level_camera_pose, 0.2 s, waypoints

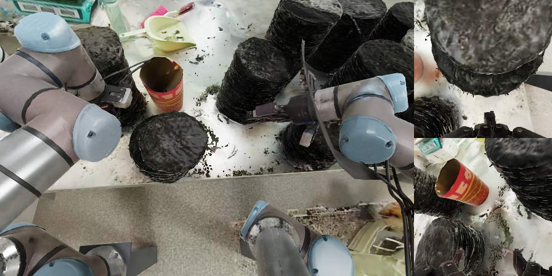R 167 508 319, -67 70 23, 74 63 23, 67. L -248 530 291, 0 100 0, -14 0 -99, 0. Camera 749, 4 90 44, 100 -4 0
R542627330433570523574563523067 L438633323500600500486500401000

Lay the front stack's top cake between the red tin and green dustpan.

R519640319413547513548587508068
